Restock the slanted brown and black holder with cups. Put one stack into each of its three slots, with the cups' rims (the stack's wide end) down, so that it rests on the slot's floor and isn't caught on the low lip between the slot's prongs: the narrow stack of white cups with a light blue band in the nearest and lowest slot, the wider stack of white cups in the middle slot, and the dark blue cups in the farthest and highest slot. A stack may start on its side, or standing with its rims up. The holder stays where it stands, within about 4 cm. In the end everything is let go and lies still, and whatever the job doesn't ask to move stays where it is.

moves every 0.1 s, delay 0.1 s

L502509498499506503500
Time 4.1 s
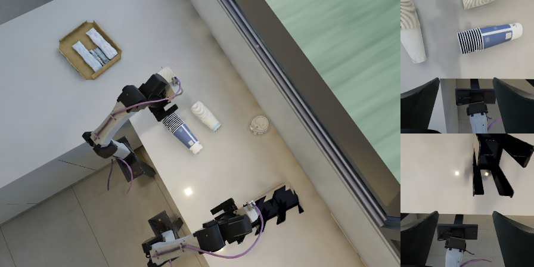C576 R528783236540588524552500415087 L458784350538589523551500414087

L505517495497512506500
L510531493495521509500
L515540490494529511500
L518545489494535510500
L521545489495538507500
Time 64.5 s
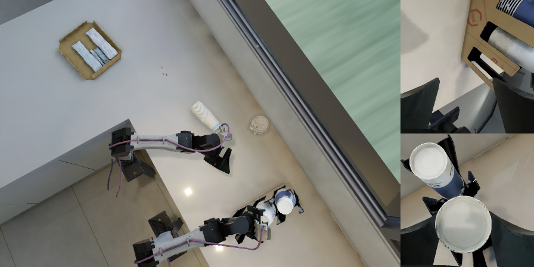C576 R566790235594532506501517401069 L526810289574561472547423457087

R506516504501502502490
R507516504501502501490
R508515504
R506514504
R505513503
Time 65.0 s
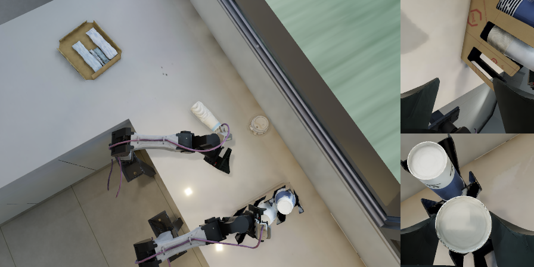C576 R568792235595530506501517401069 L526810289574561472547423457087

R504510503
R503509503
R503509502
R503509502
R503508502
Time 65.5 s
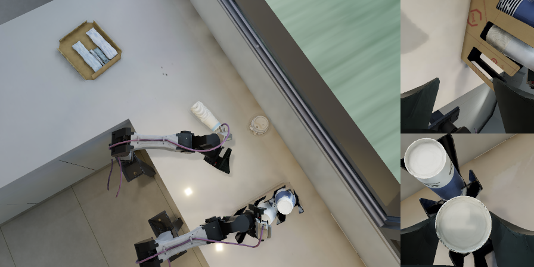C576 R568794236595531506500517401069 L526810289574561472547423457087

R502504501
hold
hold
hold
R501501501
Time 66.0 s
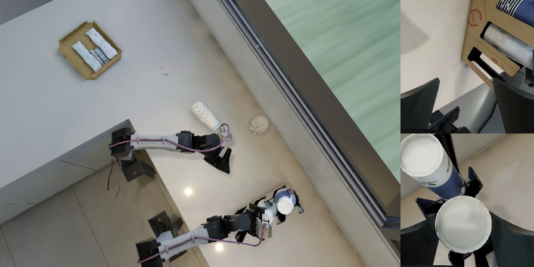C576 R569796236594533504499517402069 L526810289574561472547423457087

R502504501500499501490
R502505501
R502507501
R502507501500499502490
R502508501
R502509501499499502490
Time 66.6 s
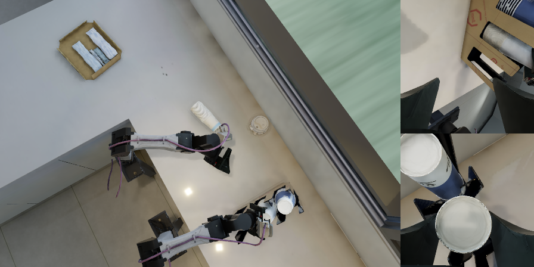C576 R569797236594534504498517402069 L526810289574561472547423457087

R501507500
R500504500
R500503500
R499503500
R499503500
R499503500
R500502500
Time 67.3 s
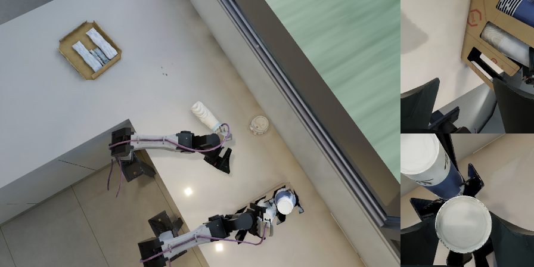C576 R570799236594535504498517401069 L526810289574561472547423457087

hold
hold
hold
hold
hold
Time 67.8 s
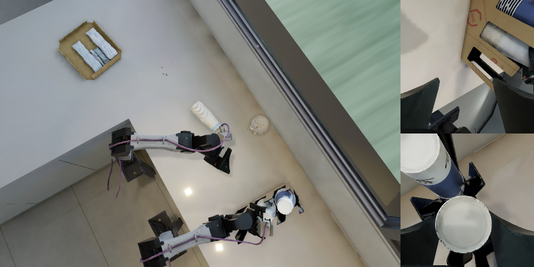C576 R570799237594535505499517401069 L526810289574561472547423457087

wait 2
R500504500500500501490
R500508500500500502490
R501508501
R502507501500501500490
R502506501
